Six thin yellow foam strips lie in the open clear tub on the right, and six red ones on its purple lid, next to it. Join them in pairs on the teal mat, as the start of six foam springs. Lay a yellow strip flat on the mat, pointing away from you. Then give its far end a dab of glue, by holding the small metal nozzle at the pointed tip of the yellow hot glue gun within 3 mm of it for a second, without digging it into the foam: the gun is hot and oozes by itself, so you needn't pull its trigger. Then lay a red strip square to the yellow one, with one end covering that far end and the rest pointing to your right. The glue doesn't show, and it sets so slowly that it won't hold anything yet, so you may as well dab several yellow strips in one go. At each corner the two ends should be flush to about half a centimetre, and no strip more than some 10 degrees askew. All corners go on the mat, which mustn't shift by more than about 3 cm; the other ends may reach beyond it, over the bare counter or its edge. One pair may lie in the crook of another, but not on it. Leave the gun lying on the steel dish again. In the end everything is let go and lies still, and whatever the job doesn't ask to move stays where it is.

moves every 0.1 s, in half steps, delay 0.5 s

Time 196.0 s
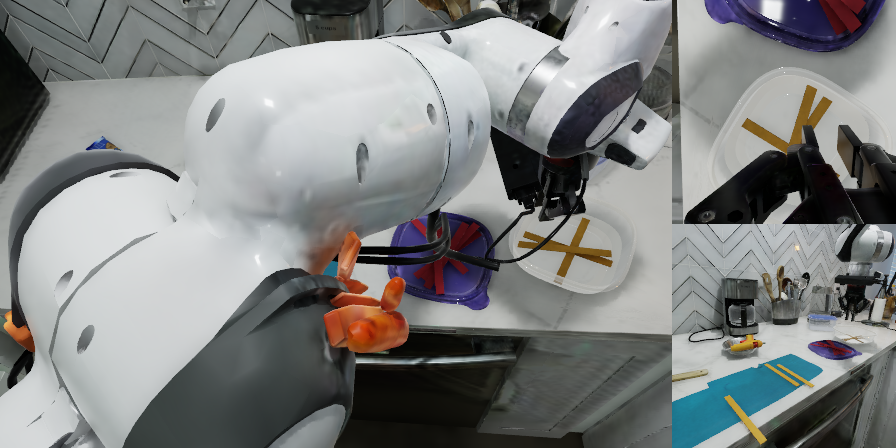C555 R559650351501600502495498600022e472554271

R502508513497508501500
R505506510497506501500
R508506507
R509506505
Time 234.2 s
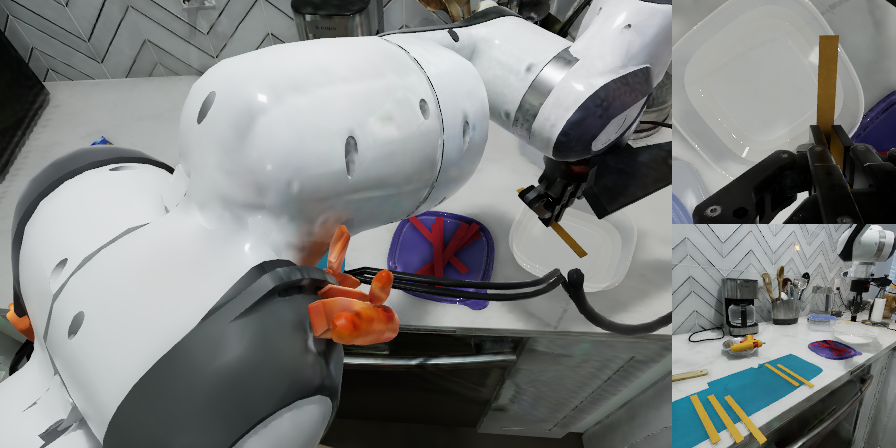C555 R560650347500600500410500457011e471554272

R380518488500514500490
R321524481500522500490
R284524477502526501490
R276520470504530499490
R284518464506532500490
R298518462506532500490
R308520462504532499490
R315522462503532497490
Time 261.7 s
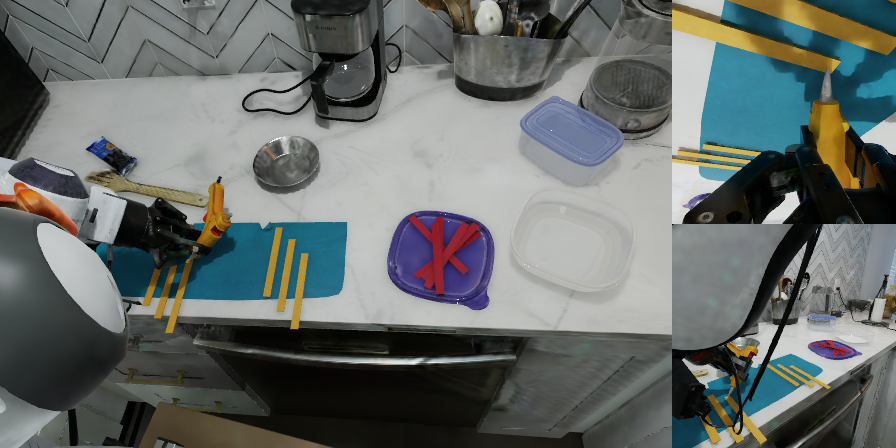C555 R422667356559579518470500595024e441551260

hold
hold
hold
hold
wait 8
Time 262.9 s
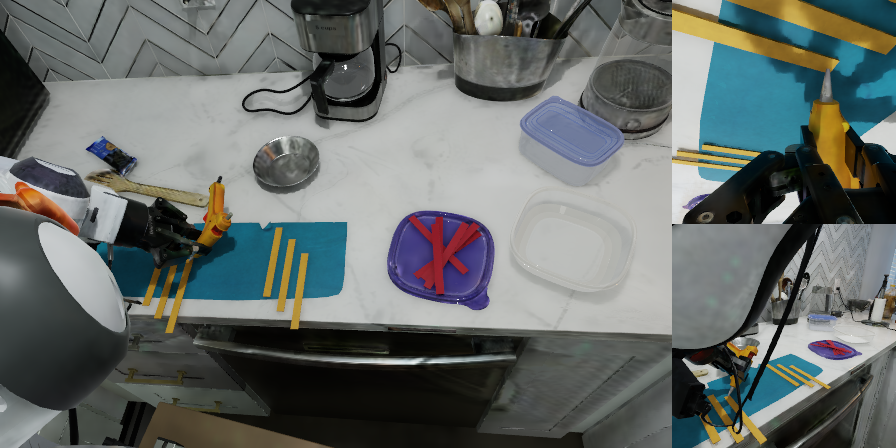C555 R422667356559579518470500596024e441551260

hold
hold
hold
hold
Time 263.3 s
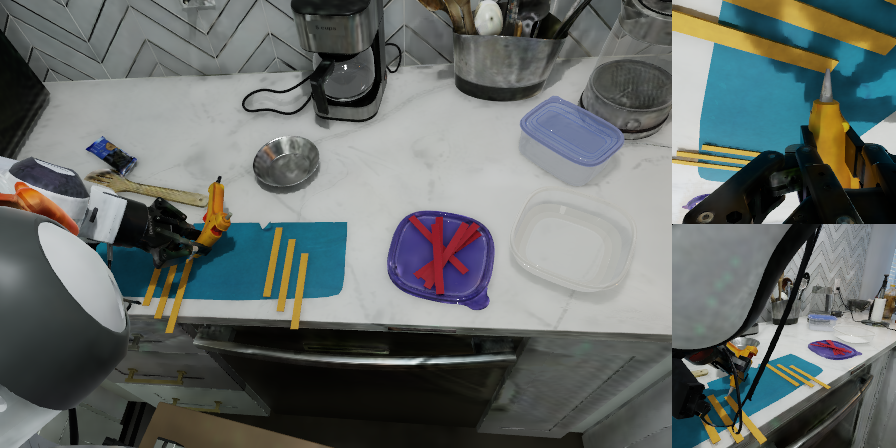C555 R422667356558579518470500595024e441551260

R501488498
R501476498
R546464515
R594456529
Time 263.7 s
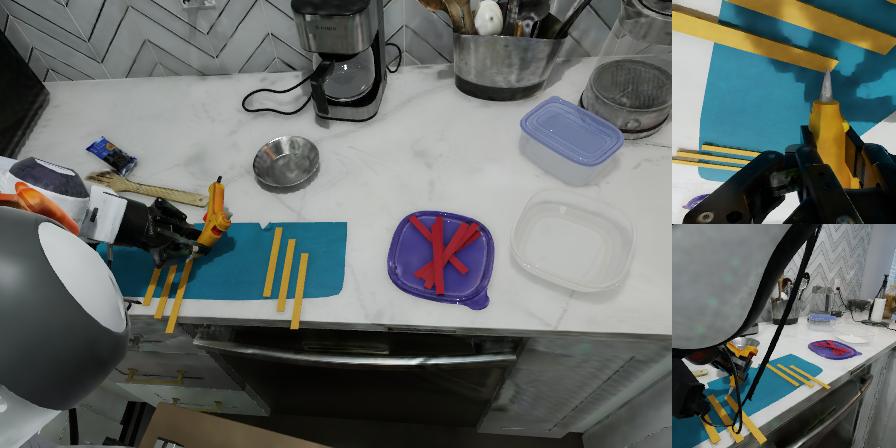C555 R422667356558579518470500595024e441551260

R644466541
R677482552
R685496553
R678504548499494497490
R644506537499494497490
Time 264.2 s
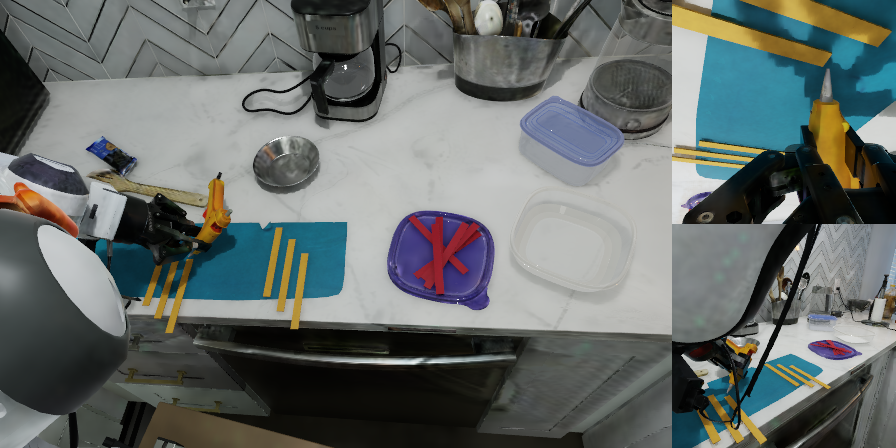C555 R424664357558579518471499596024e442550259

R612504531498492499490
R558512515498492499490
R522522505498492499490
R491530497498492499490
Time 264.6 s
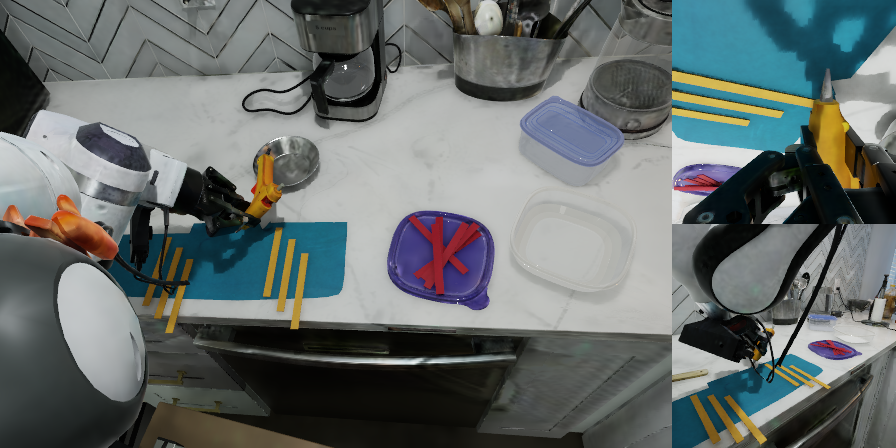C555 R448661366559579516474500596024e445550257

R477536492500492500490
R479530493
R485526495
R493518496
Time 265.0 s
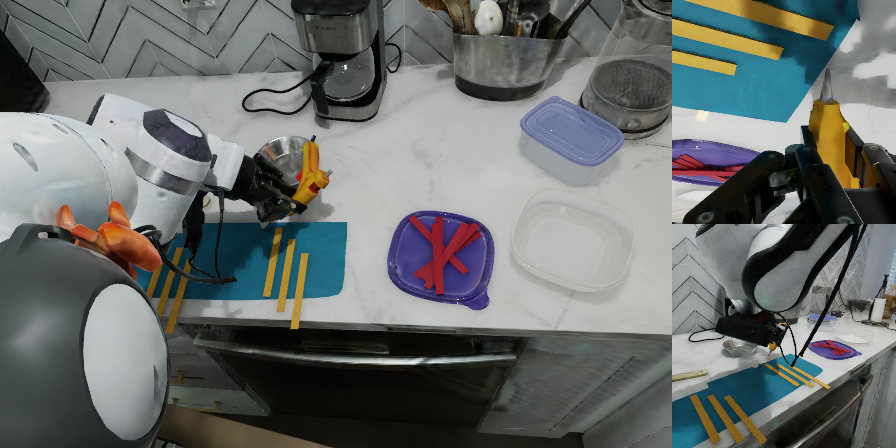C555 R465661371559579516474500597024e447550259

R496512499
R496508499
R496508499
R496508499
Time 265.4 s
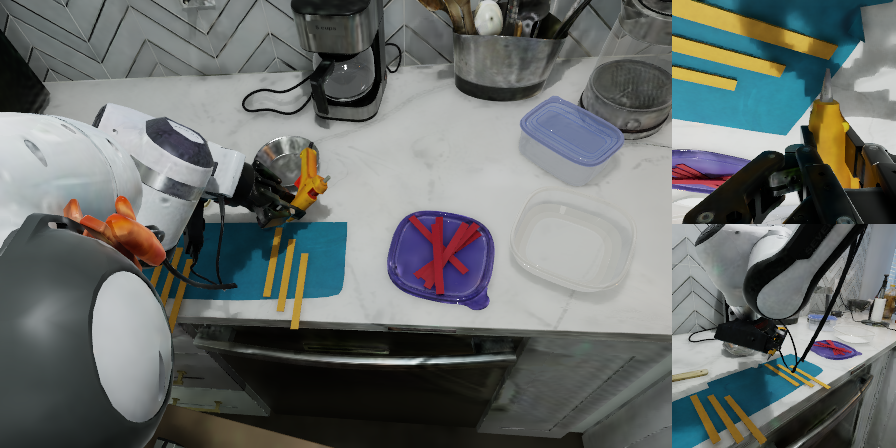C555 R463665370559579517472500596024e447550260

R496508499
R497506497
R501504498
hold
R504500499
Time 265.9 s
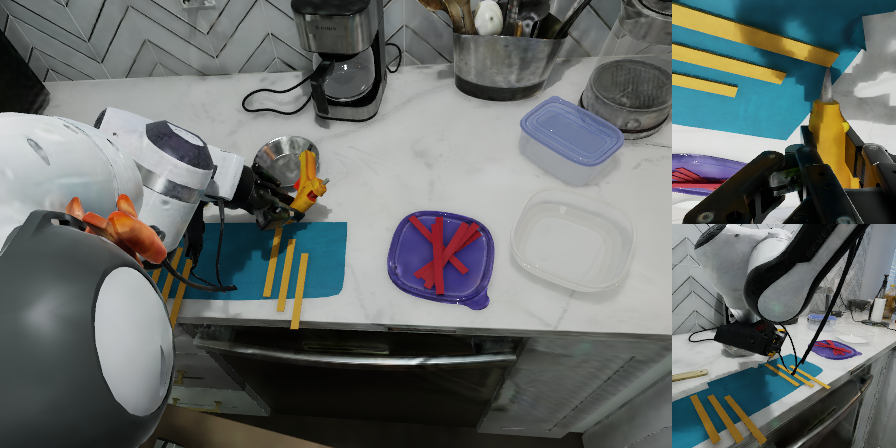C555 R463666370559579517472500596024e447550261

R504498499
hold
hold
hold
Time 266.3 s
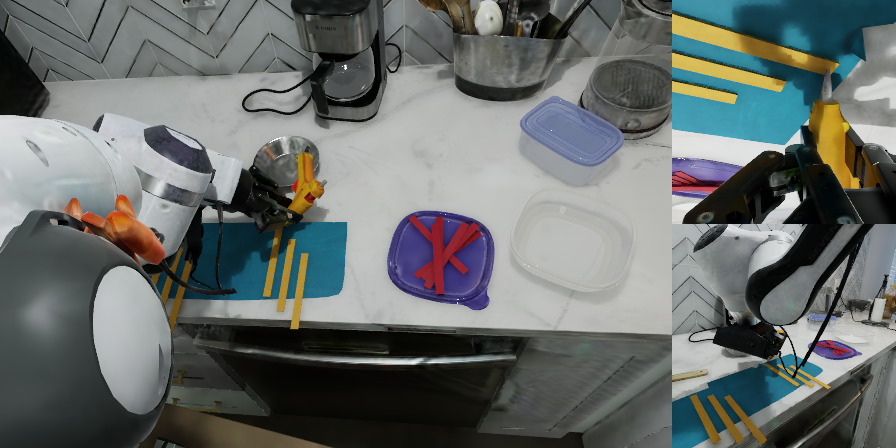C555 R462667370559579518470500595024e447550261

hold
hold
hold
hold
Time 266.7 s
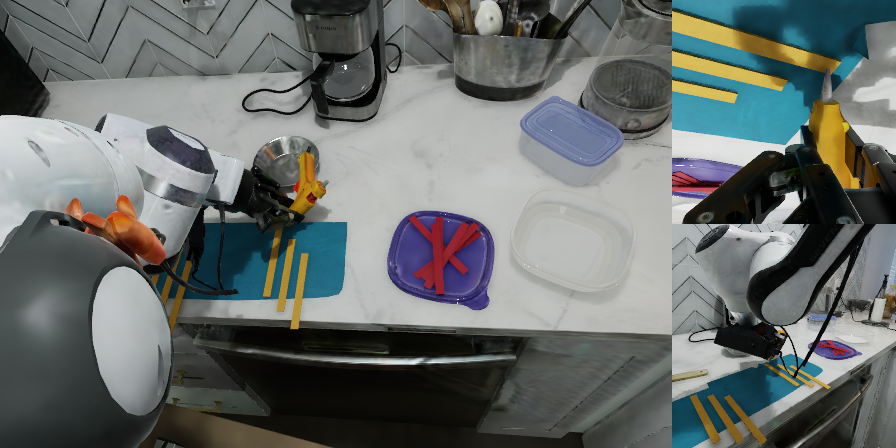C555 R462667370559579518470500596024e447550261

R500496500
hold
hold
hold
hold
hold
hold
R501502498
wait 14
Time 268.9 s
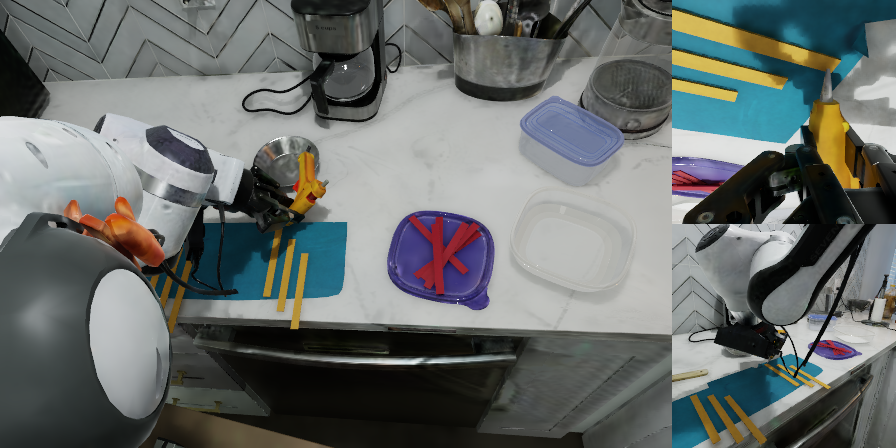C555 R462666370559579519470500596024e447550260

hold
hold
hold
hold
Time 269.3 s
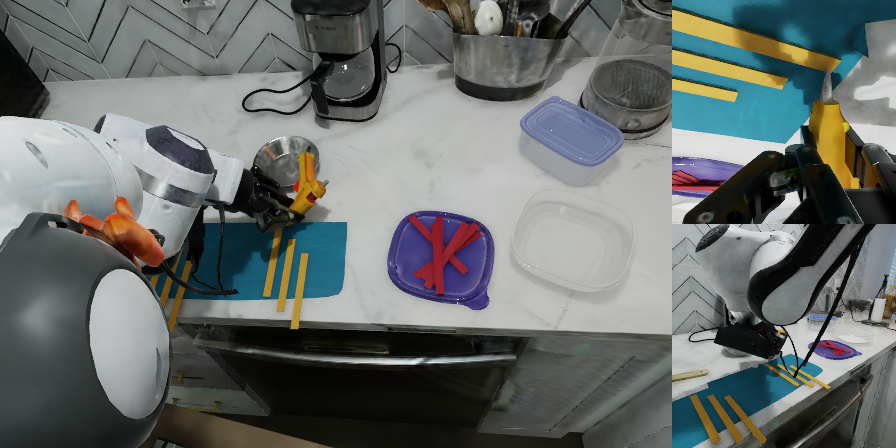C555 R462666370559579519470500596024e447550260

hold
R500488500
R500476500
R527468471
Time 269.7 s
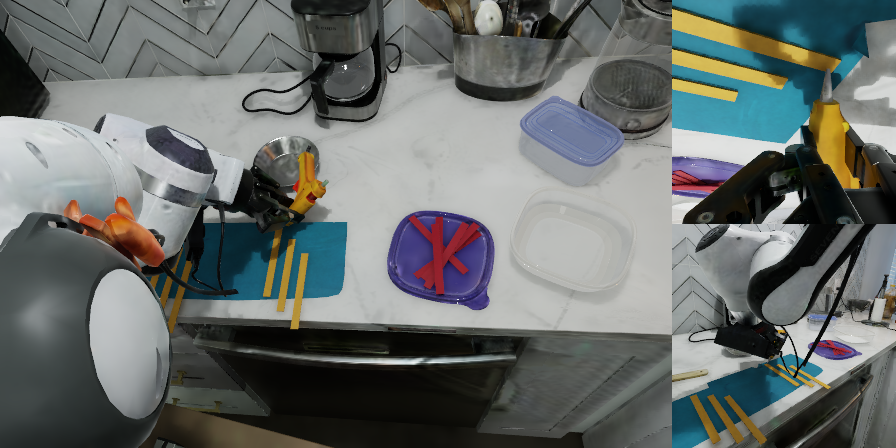C555 R462666370559579519470500595024e447550260

R553464442
R557480435
R549498440
R518514470
R495524496
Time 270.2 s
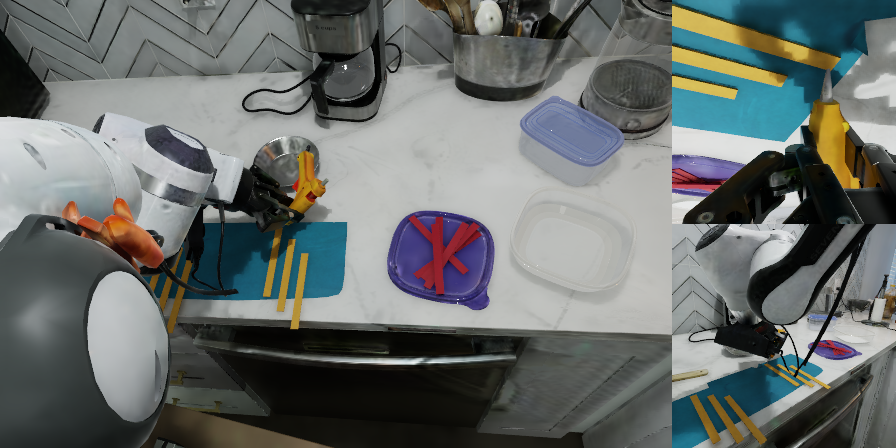C555 R462666370559579519470500595024e447550259

R489524509
R492520512
R494518513
R494514513
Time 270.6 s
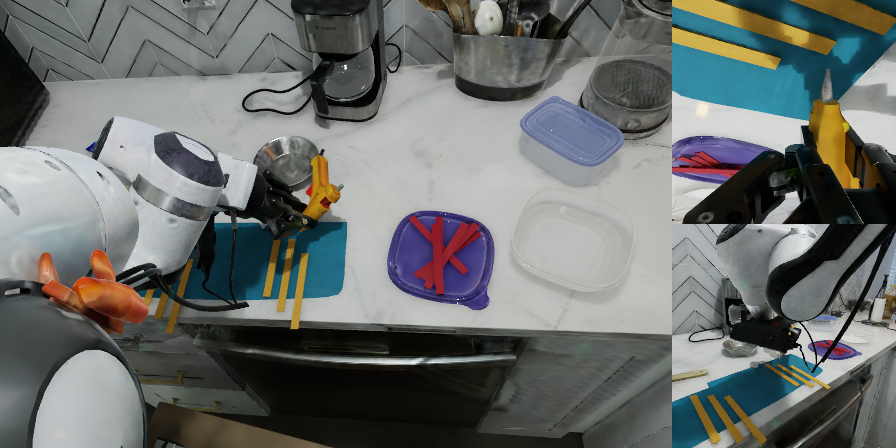C555 R469663363560578518470501596024e446550251

R496510513
R496508511
R496508511
R496506511
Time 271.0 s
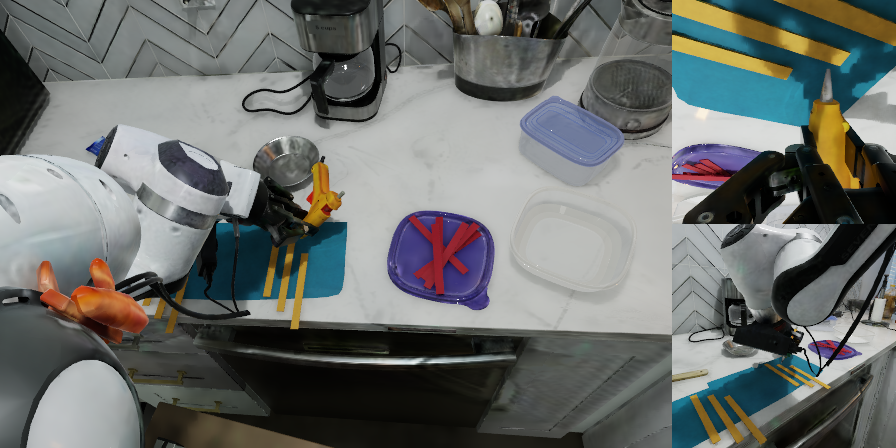C555 R469665361559579518470501595024e446550250

R497504509
R499502508
R500498506
R501498504
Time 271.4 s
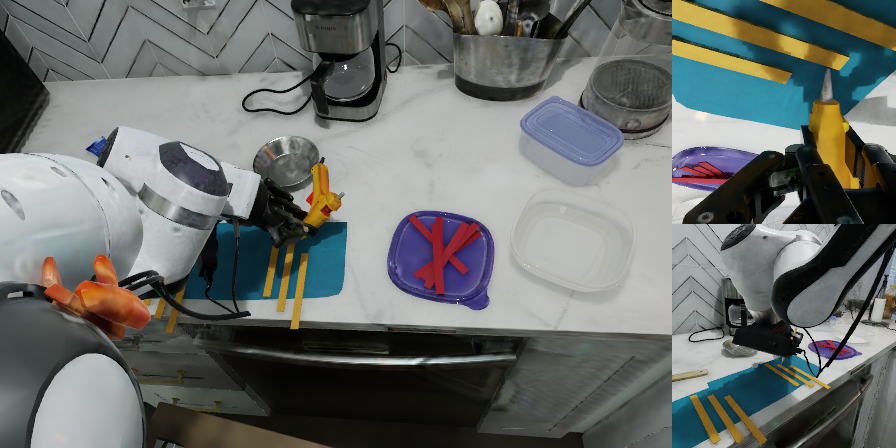C555 R469666362559579518469501595024e446550251

hold
hold
hold
hold
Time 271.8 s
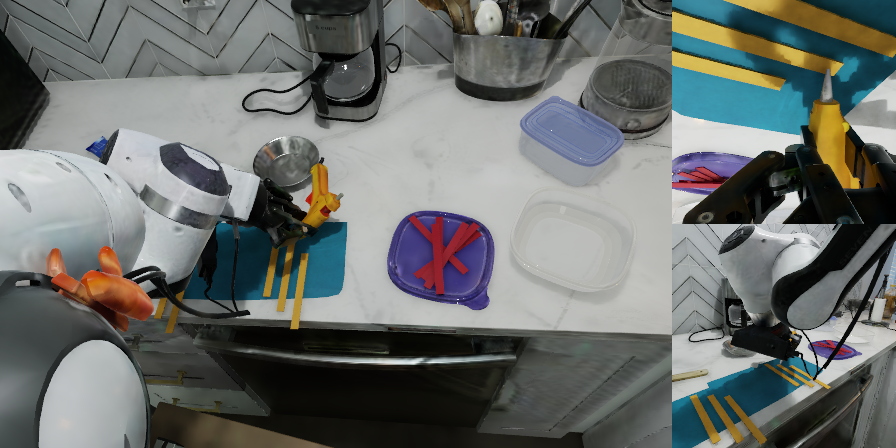C555 R468667362559579519470500595024e446550252

hold
hold
hold
hold
hold
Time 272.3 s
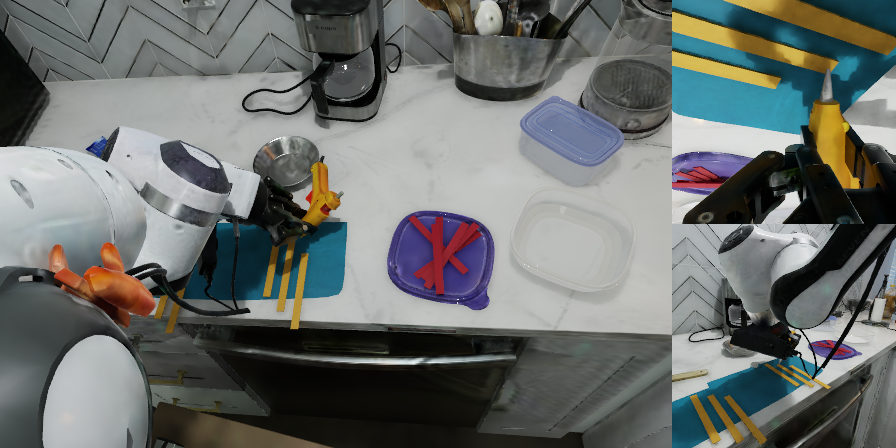C555 R468667363559579519470500596024e446550253

hold
hold
hold
hold
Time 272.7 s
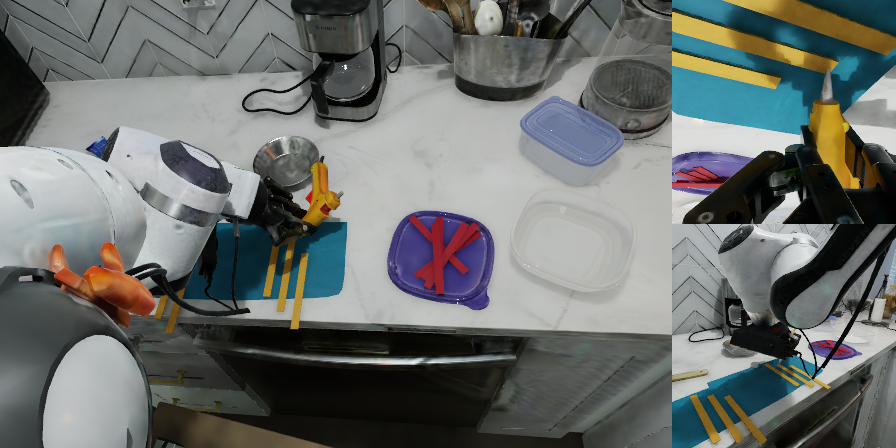C555 R468667363559579519470500596024e446550253

hold
R501488498
R501476498
R528468465
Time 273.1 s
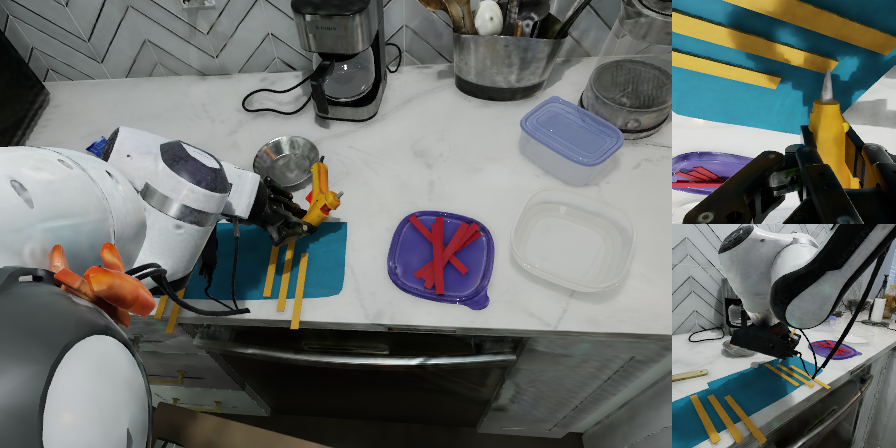C555 R468667363559579519470500596024e446550253

R554462432
R557476422
R548492425
R516510457
R492522487
R487522500
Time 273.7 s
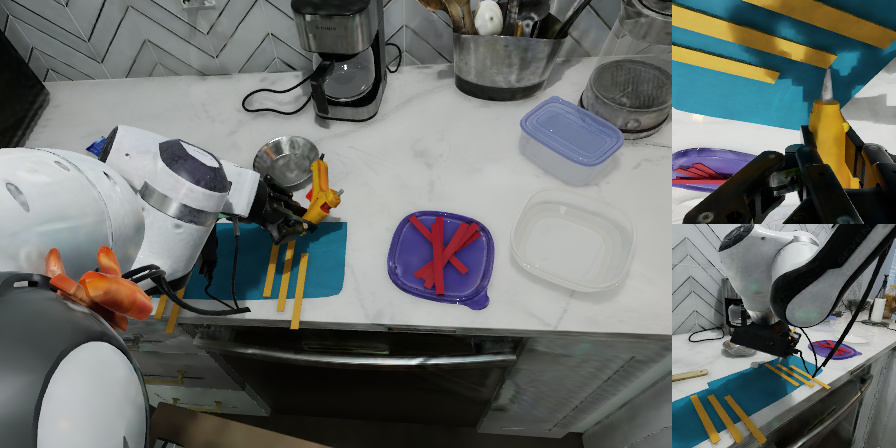C555 R470665363559578519470499595024e446550251

R490520505
R492516504
R495512503
R497510503
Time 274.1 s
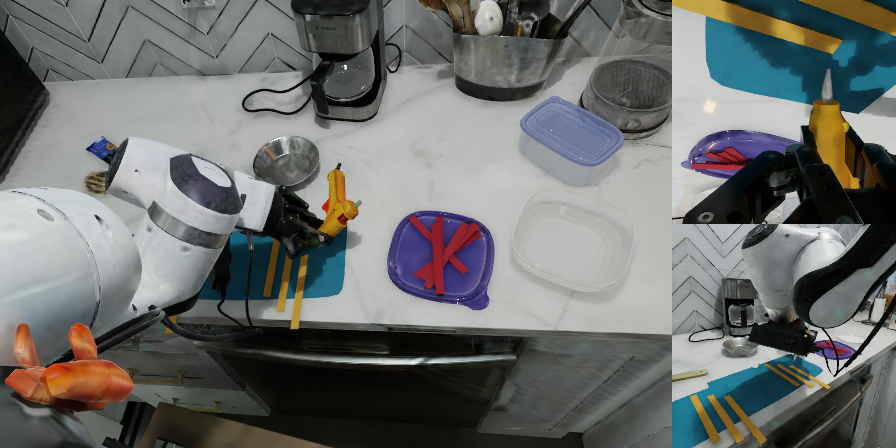C555 R476664355561577518471501596024e445550243

R497508503
R497506503
R497506501
hold
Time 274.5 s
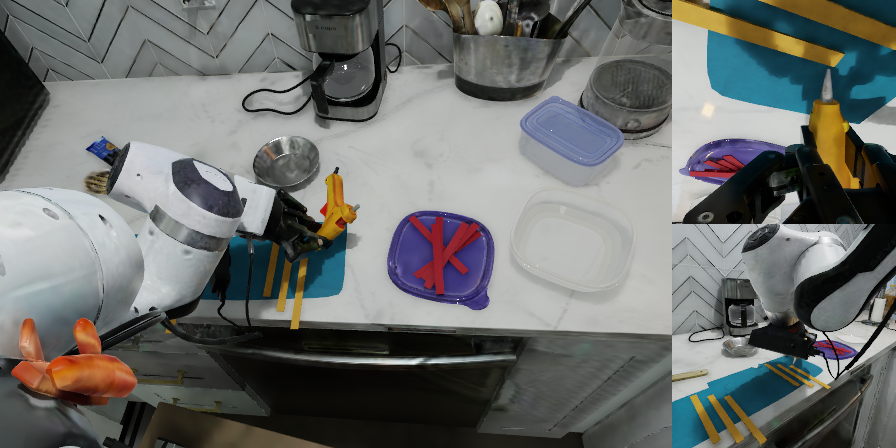C555 R475665355560578518470501595024e445550244

hold
hold
hold
hold
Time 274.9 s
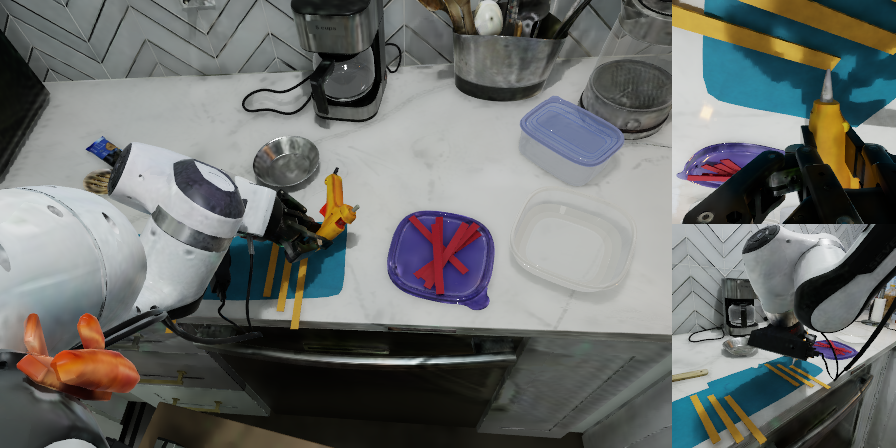C555 R475666355559579518470500595024e445550244

hold
hold
hold
hold
hold
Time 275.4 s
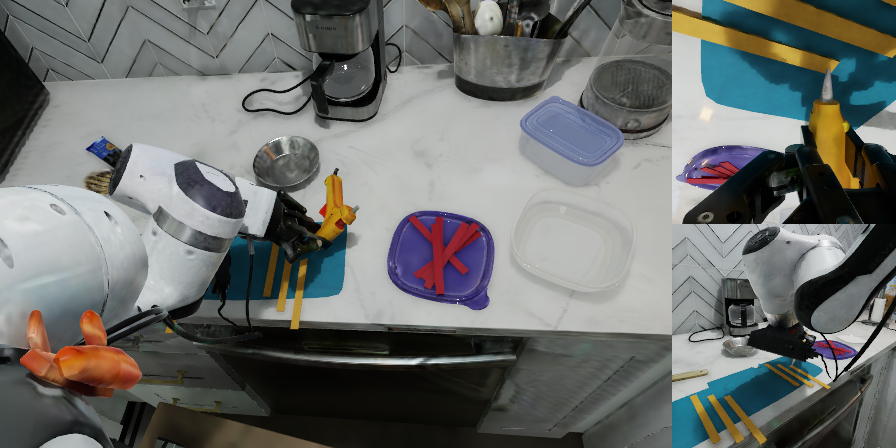C555 R475667355559579518470500595024e445550245

hold
hold
hold
hold
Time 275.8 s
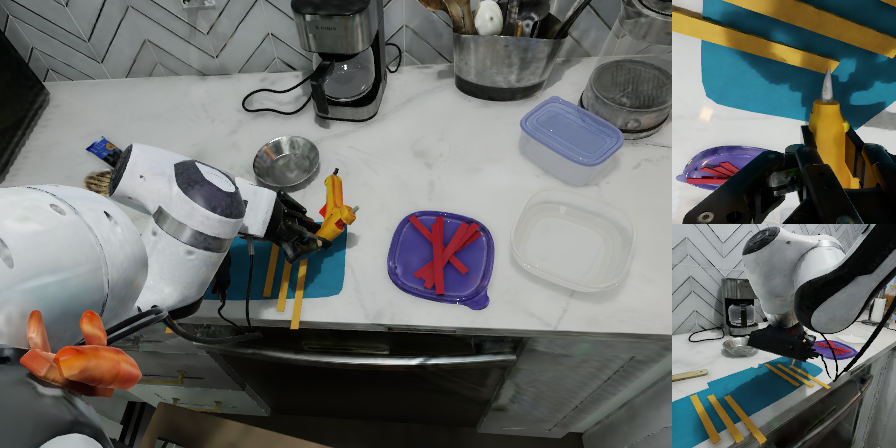C555 R475667355559579518470500595024e445550245

hold
R491452514498502499490
R480406529
R457400560496508507490
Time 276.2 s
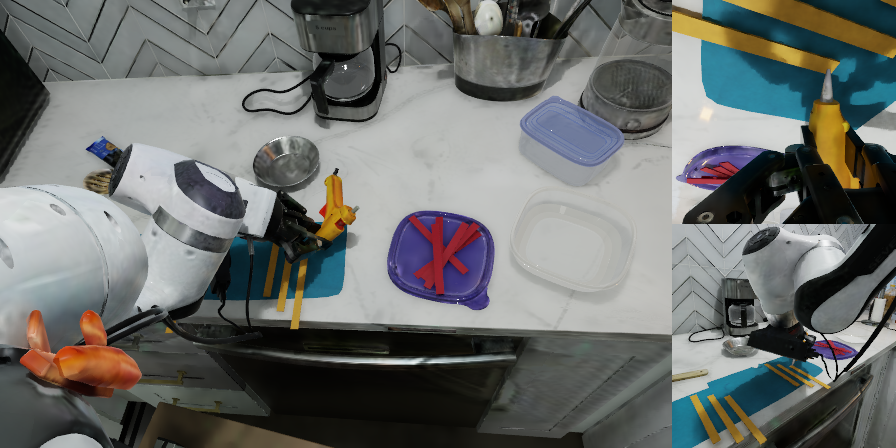C555 R475667355559579518470500595024e445550245

R434412584494510513490
R425458587488526530490
R426500585483538545490
R432524585480544554490
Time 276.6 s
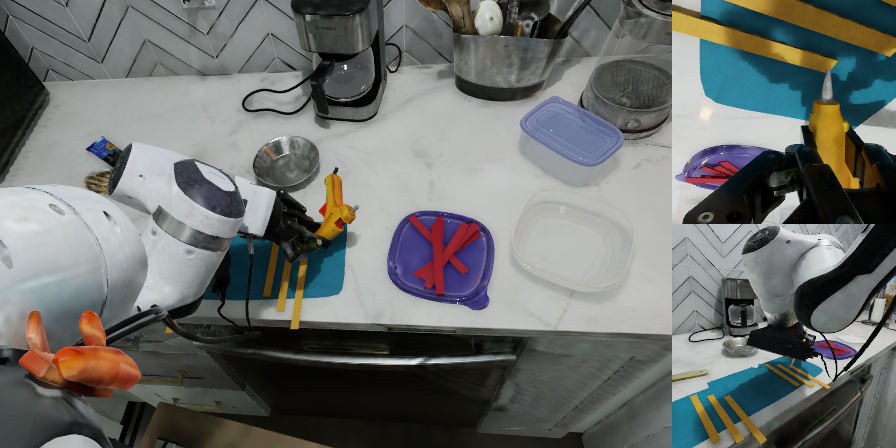C555 R475665356559579519471499596024e445550245

R435528588481546557490
R441522588486546556490
R441514588490546556490
R440508586494546555490
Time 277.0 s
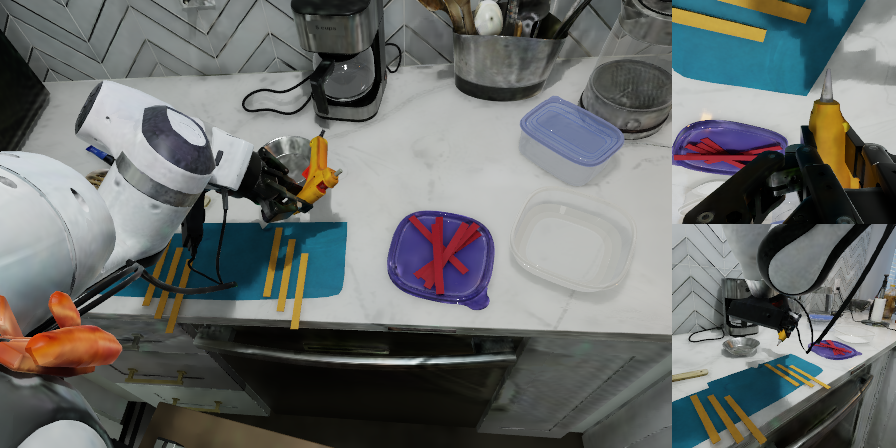C555 R467652366554582516479495598024e445550247

R436506584497546554490
R436512578500542551490
R437518576500538544490
R448534561499524527490
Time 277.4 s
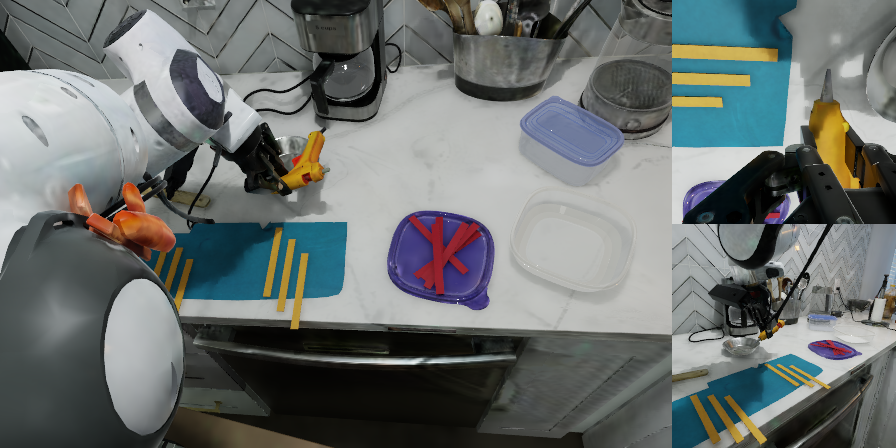C555 R458655377532595504503495600024e449550262

R458546549497510514490
R475550525496502507490
R483546507496500505490
R488540498
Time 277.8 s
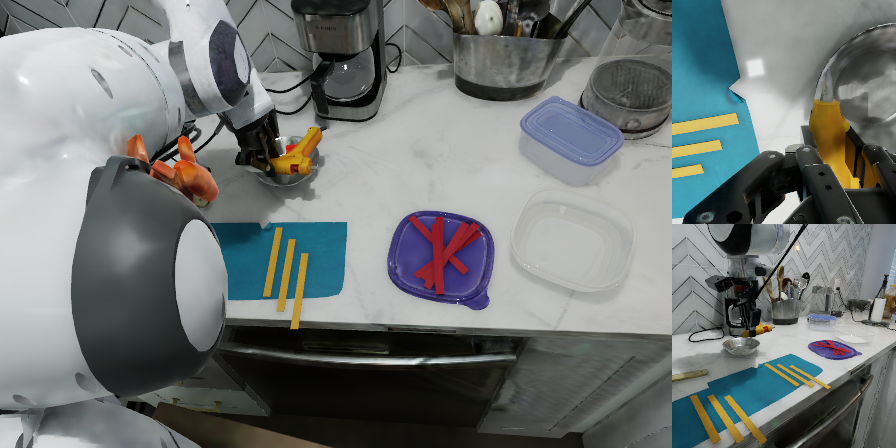C555 R452656387510599501523496597024e452552272

R491534495
R492524493
R493516496
R492508497
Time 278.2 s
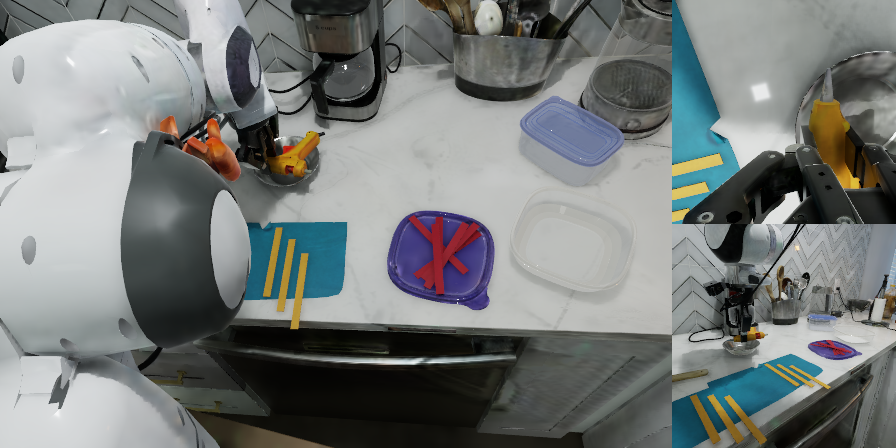C555 R448661393501600501531498595024e453555280

R494506498
R494504498
R494504498
R494504498
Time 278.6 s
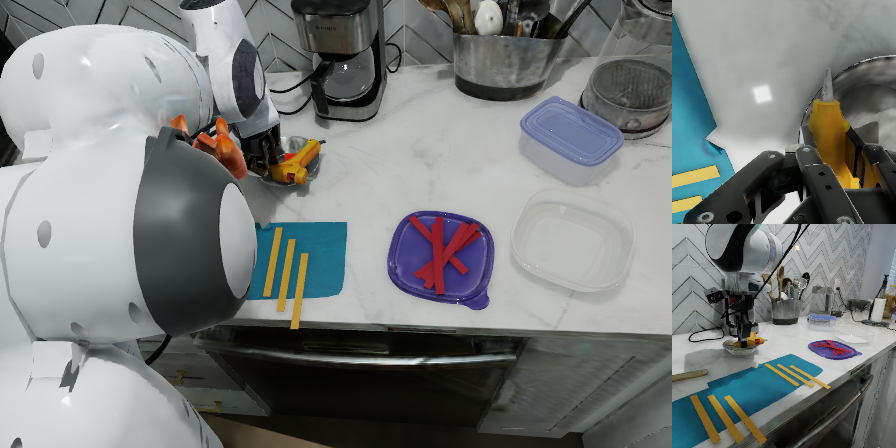C555 R447666393500600501531499595024e454555282

R492504499
R492504499
R494502500
R496500501
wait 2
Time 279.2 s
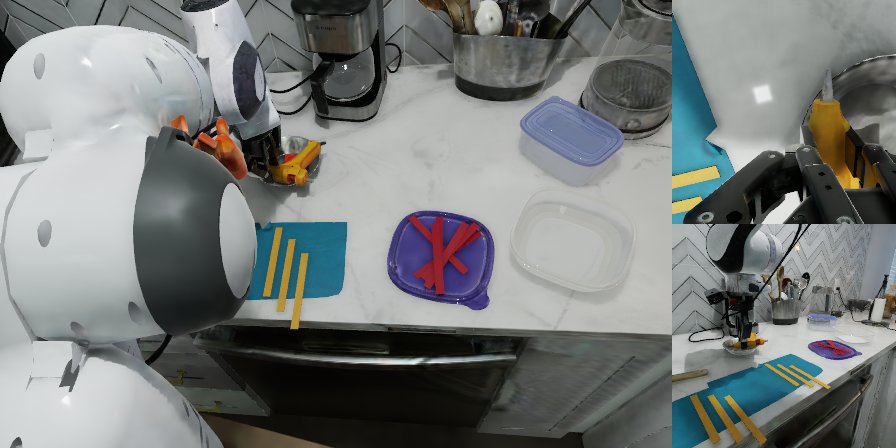C555 R448667393501600500531499595024e454555282

hold
R499498502500500500524
R499498502500500500524
R500498500500500500524
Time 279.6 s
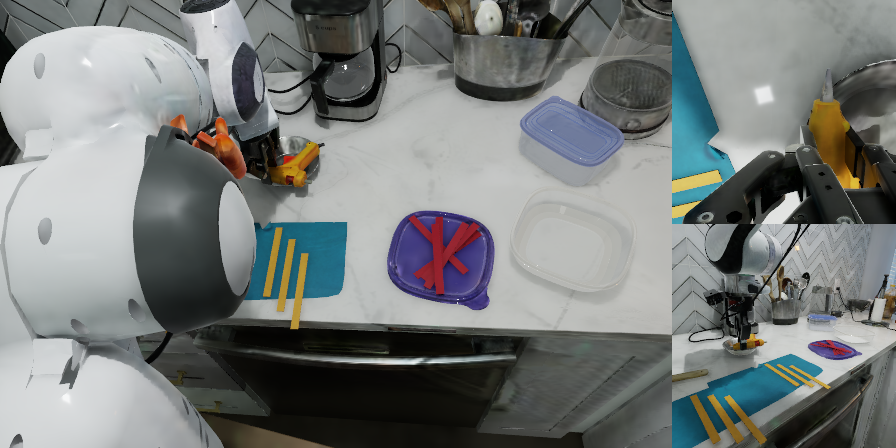C555 R447667393500600500531500595024e454556282

R500498500500500500517
R500500500500500500508
hold
R520448496
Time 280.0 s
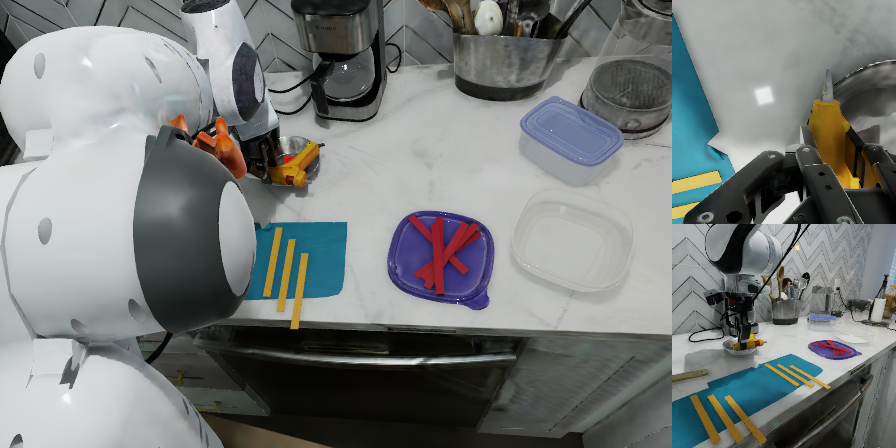C555 R447667393500600500531500595028e454556282

R542394493500498500500
R607386481498490499473
R668396465498480499473
R707444455496464501475
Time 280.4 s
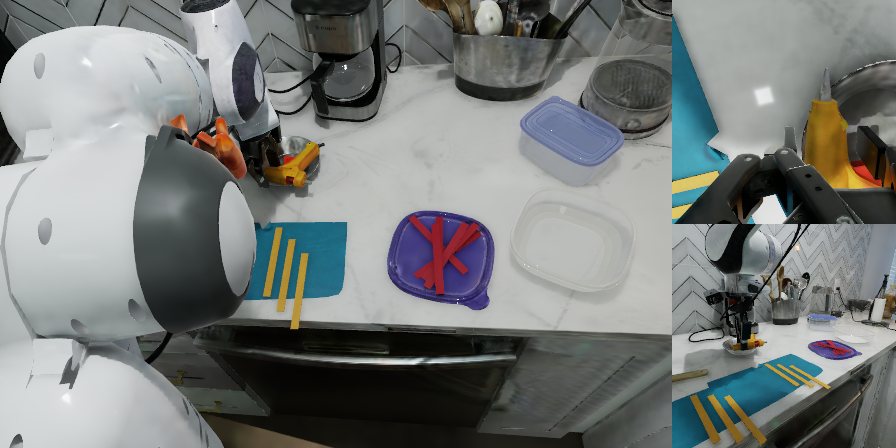C555 R447667393500600500531500595049e454555282

R721488449496452501485
R710508451496446501494
R692512454495444503500
R677506462496446501500
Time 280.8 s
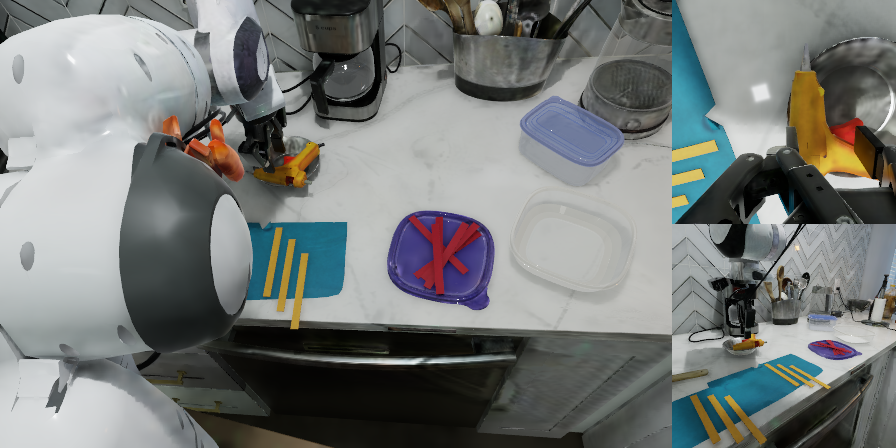C555 R454656394500600501530499595041e454554279

R670502470496446501500
R648498479496450501500
R630500484495454503500
R568502493495466503500
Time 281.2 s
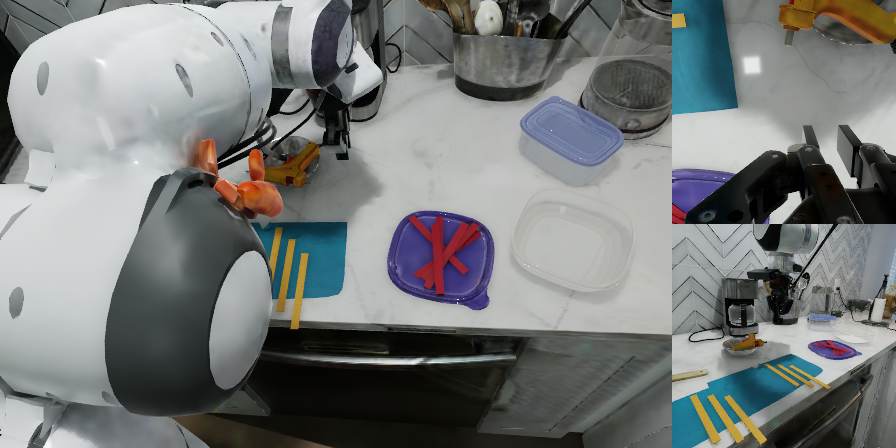C555 R488651388501600501510499599022e459553275

R515506501495478503500
R488506504495486503500
R482504503495492503500
R490502499495494503500
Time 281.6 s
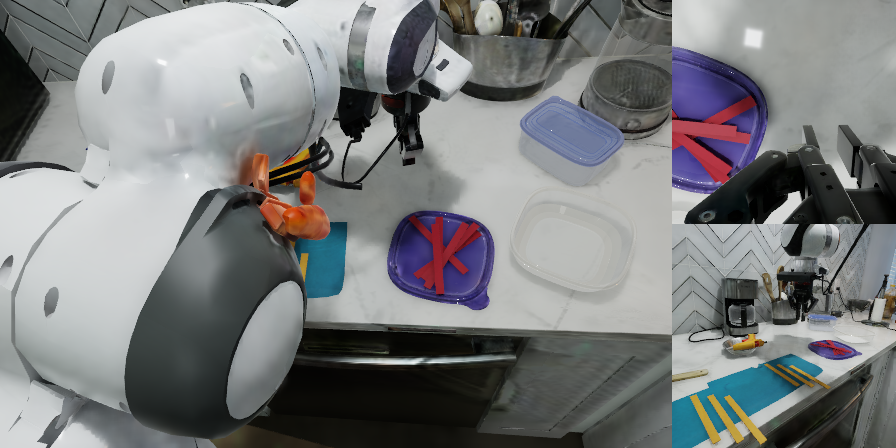C555 R513650383501600502486499599022e463554276

R495502496495496503500
R497502495495496503500
R497502495495496503500
hold
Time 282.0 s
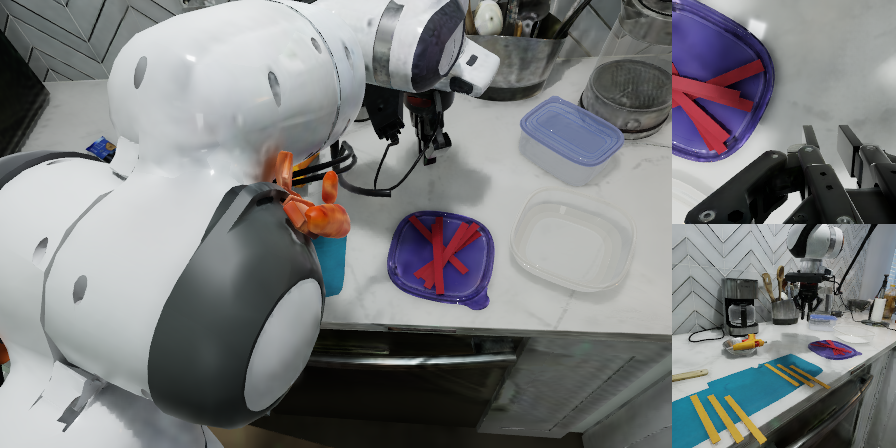C555 R519650383501600501476499597022e466555277

hold
R504502501
R504502499
R504500499
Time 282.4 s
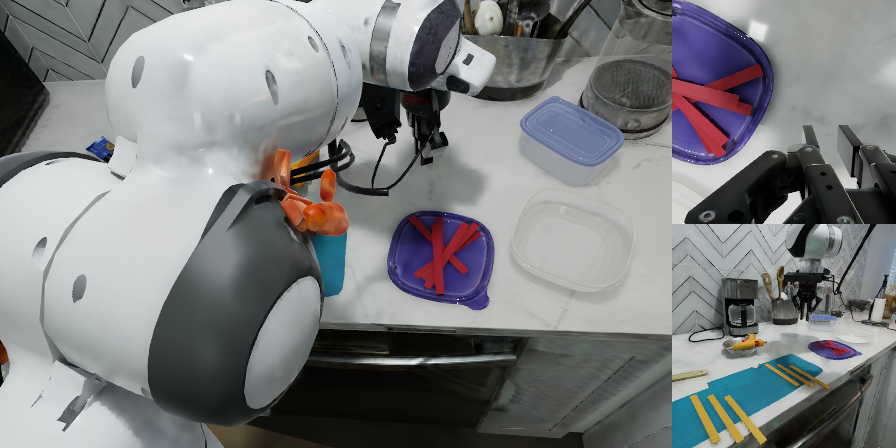C555 R518650383501600500475500597022e465555278

hold
hold
hold
hold
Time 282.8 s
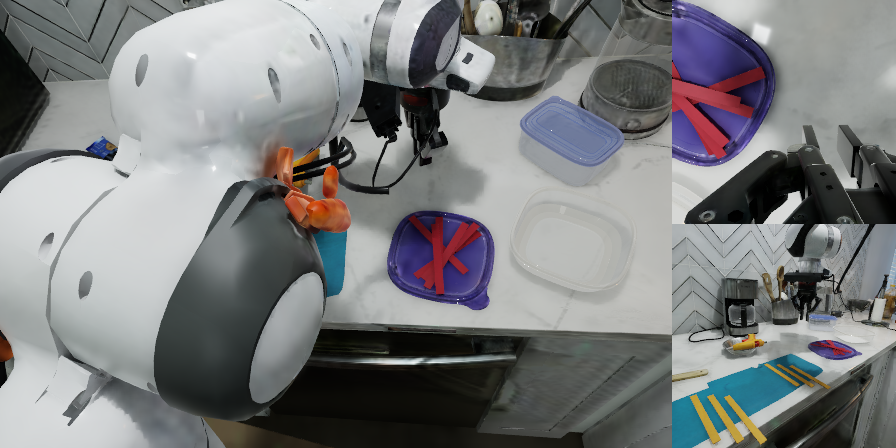C555 R517651383500600499474501597022e466555278

hold
R501510446496464499511
R504520392492428499511
R506526361489406496509
R507524346489398494500
R502518353492398491500
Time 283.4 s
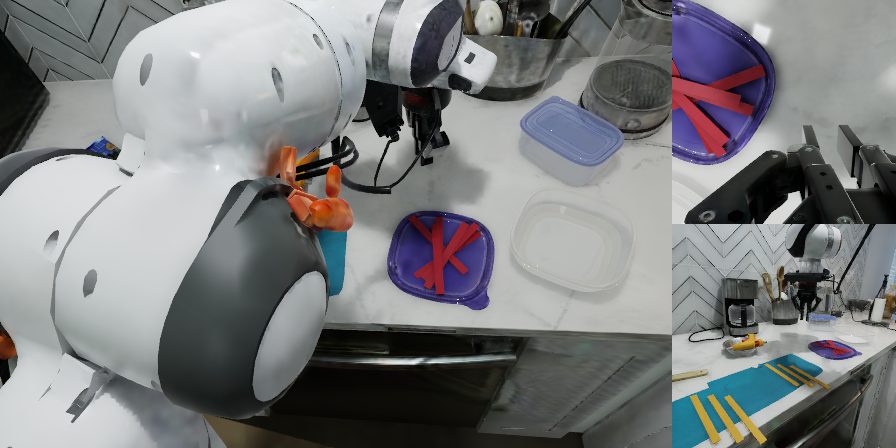C555 R518651383500600499474501597022e466555279

R498518365495400490500
R498520371497400489500
R499522375498400487500
R502528380500406487500
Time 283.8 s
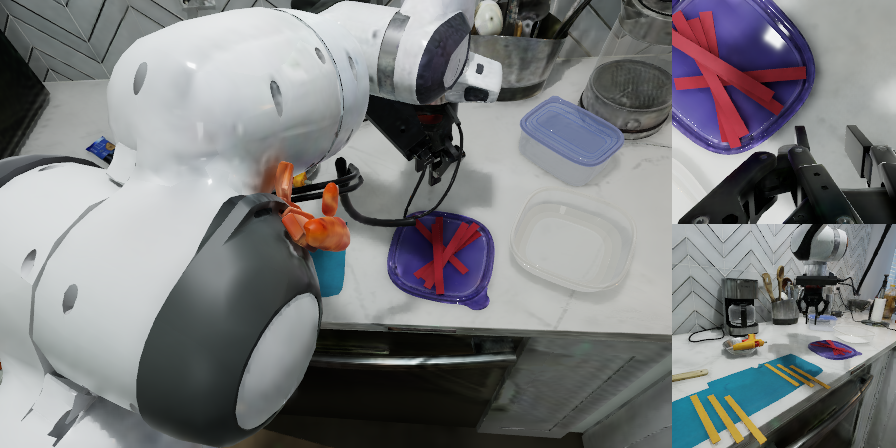C555 R519654372499600494444505583033e465554274

R500532384503410486500
R497544408506440489500
R494552429507466492500
R492552466506486494500
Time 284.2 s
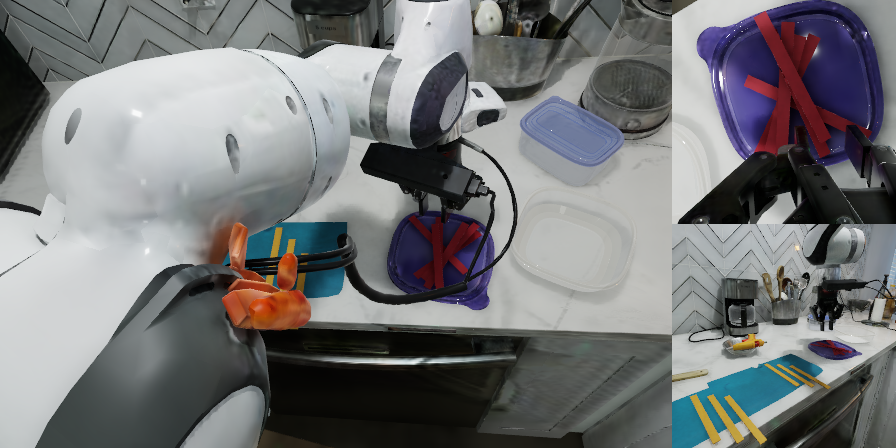C555 R520657354505599489411509545033e460551264

R495548496506494496500
R498542512506496496500
R501540517506498496500
R500532513506498496500
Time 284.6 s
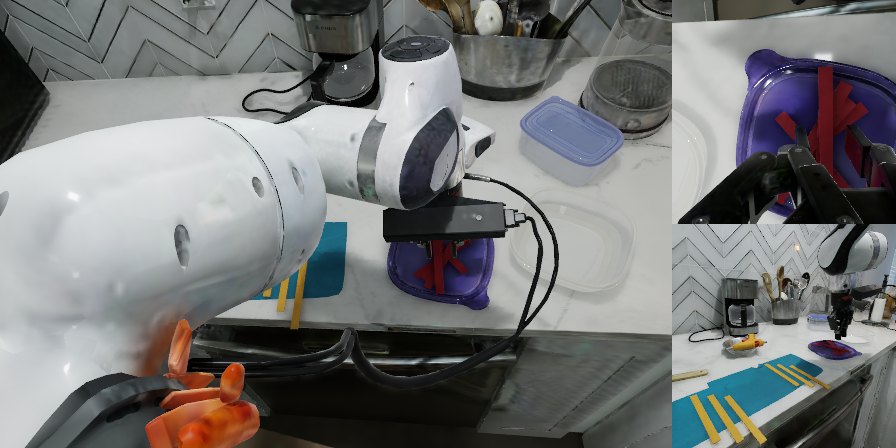C555 R521661340513599491401513508033e455549253

R499524508
R498516506
R499510504504500495500
R497508503504500495500
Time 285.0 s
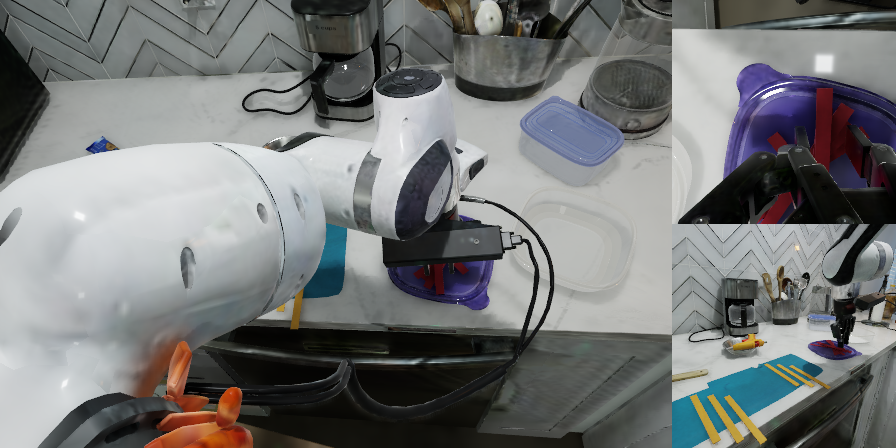C555 R520667338513599492401514505033e454549252

R495508503
R496506501
hold
hold
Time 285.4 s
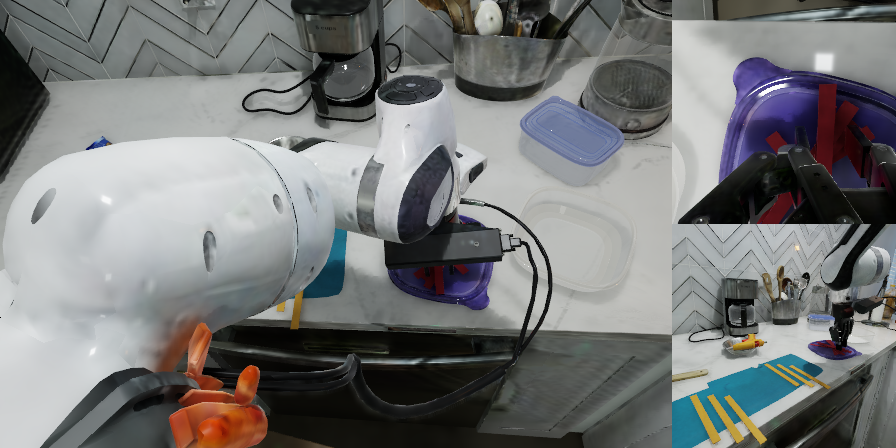C555 R521670339513599492401514504033e456549254

R501496498
R501496498
R501496498
R501496498
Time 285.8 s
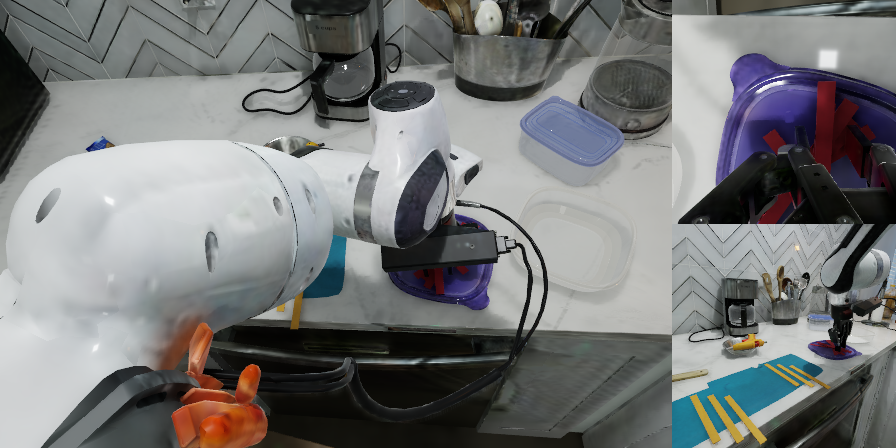C555 R520671339515599493401515504033e456549254

hold
hold
hold
hold
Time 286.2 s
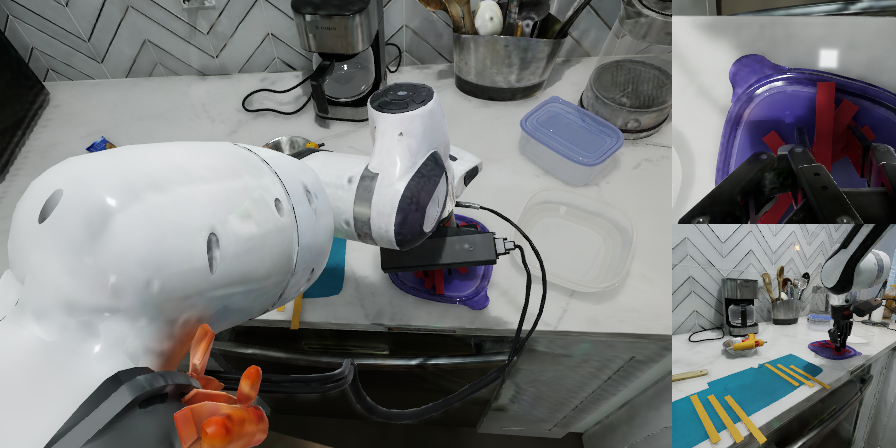C555 R520671339515599494401516505033e456549254

hold
hold
R499500497499498502467
R498500499499498502467
